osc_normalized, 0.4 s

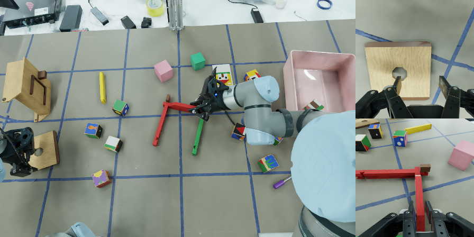R 564 -55 41, 20 68 -71, 96 -28 0, 27. L 375 523 45, 0 0 -100, -95 -32 0, 71. Camera 177 -20 801, 41 3 -91, -2 -100 -4

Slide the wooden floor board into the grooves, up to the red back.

[-0.002, -0.004, -0.002, 0.000, 0.000, 0.000, 0.38, 0.000, 0.000, 0.000, 0.000, 0.000, 0.000, -0.62]
